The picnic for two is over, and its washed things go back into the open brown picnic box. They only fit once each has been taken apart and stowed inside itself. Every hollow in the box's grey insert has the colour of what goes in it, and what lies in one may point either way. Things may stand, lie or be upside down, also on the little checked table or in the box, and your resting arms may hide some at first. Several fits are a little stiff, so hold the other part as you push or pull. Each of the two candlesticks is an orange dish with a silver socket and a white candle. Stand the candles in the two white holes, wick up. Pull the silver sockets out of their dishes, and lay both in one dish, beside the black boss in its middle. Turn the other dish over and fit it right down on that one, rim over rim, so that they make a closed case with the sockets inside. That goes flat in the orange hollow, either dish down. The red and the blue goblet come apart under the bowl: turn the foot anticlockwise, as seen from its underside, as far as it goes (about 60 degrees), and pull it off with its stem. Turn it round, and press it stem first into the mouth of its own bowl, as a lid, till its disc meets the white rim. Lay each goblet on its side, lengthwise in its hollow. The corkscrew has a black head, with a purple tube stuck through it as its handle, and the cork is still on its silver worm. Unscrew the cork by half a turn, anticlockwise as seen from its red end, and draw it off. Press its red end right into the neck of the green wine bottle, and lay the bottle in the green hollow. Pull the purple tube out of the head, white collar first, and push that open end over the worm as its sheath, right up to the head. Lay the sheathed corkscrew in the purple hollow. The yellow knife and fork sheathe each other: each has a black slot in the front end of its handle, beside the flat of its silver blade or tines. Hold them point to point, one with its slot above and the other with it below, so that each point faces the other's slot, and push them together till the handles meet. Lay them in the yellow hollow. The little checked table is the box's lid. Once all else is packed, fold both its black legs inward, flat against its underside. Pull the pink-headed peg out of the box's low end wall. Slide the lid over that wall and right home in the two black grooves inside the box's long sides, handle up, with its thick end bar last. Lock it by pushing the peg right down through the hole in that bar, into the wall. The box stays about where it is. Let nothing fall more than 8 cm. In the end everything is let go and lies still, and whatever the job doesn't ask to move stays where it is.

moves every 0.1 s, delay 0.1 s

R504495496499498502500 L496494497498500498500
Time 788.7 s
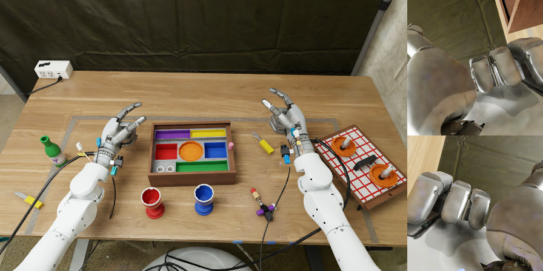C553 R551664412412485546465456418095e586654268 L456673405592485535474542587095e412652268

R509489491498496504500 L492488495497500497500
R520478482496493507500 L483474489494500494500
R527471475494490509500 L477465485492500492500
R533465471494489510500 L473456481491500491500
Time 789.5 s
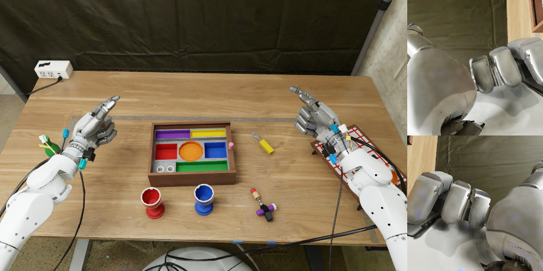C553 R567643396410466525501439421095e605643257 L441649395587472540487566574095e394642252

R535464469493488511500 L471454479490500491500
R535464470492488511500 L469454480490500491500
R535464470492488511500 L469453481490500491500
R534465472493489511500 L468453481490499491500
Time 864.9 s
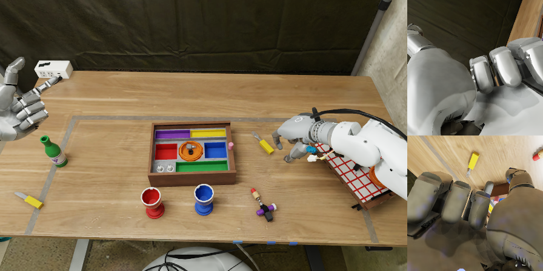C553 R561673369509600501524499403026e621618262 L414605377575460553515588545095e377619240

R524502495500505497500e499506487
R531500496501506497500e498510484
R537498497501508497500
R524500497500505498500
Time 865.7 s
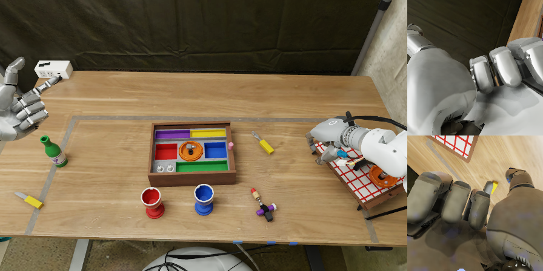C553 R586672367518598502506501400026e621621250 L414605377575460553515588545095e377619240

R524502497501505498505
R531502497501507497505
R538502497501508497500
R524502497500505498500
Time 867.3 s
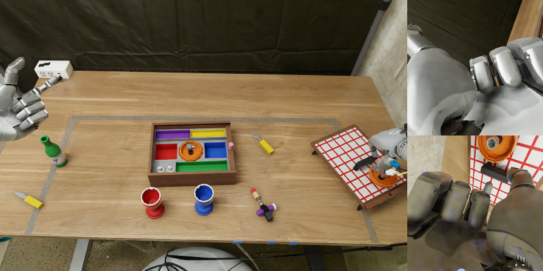C553 R629677364533594498475507404031e620624239 L414605377575460553515588545095e377619240

R514503499500503499500
R511503500
R509502500501502499500
R507501501
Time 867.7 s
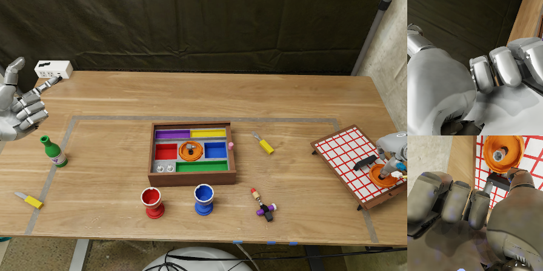C553 R634678363534594497471508405031e620624239 L414605377575460553515588545095e377619240

R506502500
R507503499500501499500
R508503499500502499500
R505502500
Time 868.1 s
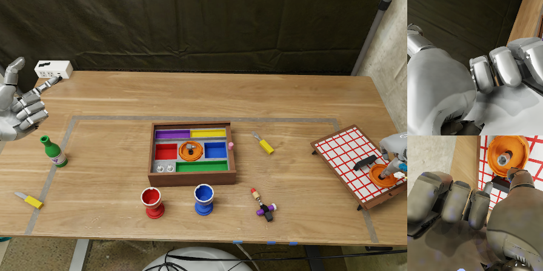C553 R636679363535594497470509405031e619624239 L414605377575460553515588545095e377619240

R502501500
hold
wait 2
R503509501
R505518501501500499500
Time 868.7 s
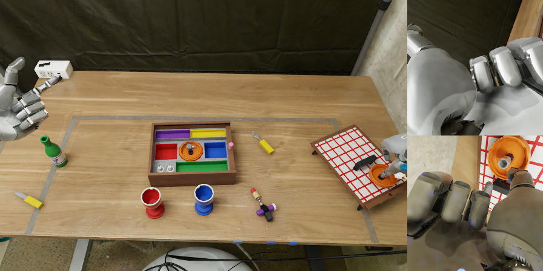C553 R638680363536593497469509405031e619625239 L414605377575460553515588545095e377619240

R504517499
R503515499
R504513500
R503513499
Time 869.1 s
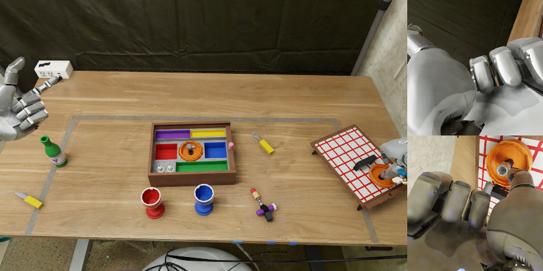C553 R639686363536593498469510405031e619626239 L414605377575460553515588545095e377619240

R501508499
R501506500
R502506501
R502508500
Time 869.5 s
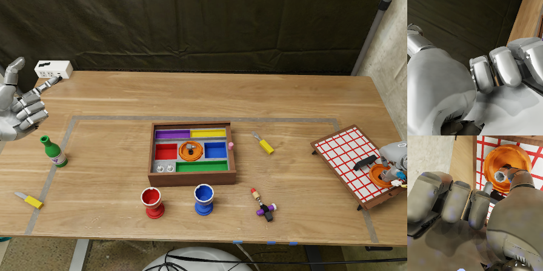C553 R640689363536593498469510405031e618626239 L414605377575460553515588545095e377619240

R501507500
R501507500
R501507500
R500504500
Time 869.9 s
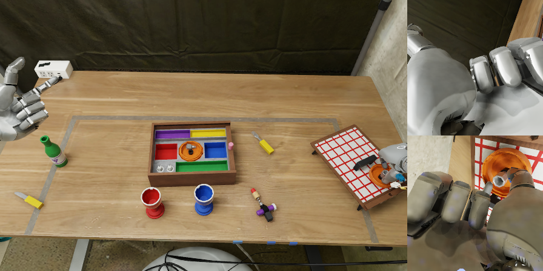C553 R641692363536593497469510405031e618627239 L414605377575460553515588545095e377619240

hold
R499500500500500499468
R499500500500500499468
R498501500500500500487
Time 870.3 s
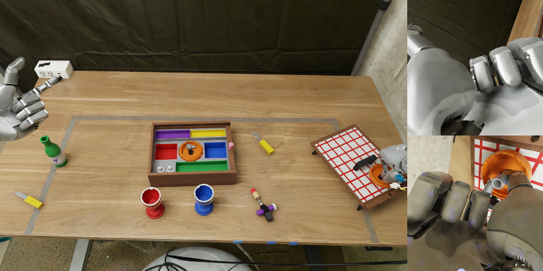C553 R642692363537593497469510406016e618627239 L414605377575460553515588545095e377619240

R500501500500500500487
R500500500500500500487
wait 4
R500495500
R500491500
R499482501
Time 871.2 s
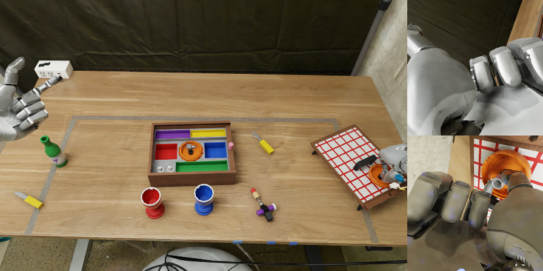C553 R641692363537593497469510406016e618627239 L414605377575460553515588545095e377619240

R498477501
R492477503500499501490
R487481503500498502490
R476485505500496504490
